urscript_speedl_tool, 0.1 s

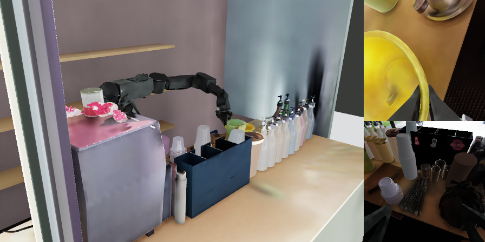R -249 541 1530, 81 44 -39, -43 0 -90, 99. L 299 765 1998, 14 86 -50, -81 38 44, 11. Base. Camera 829, 0 34 94, 100 0 0

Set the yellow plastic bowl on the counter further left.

speedl(in_tool([0.000, 0.000, 0.000, 0.00, 0.00, 0.00]), a=5) # right
rq_move(3) # right
speedl(in_tool([0.000, -0.004, 0.001, 0.00, 0.00, 0.00]), a=5) # left
rq_move(141) # left
set_base([0.000, 0.000, 0.00])
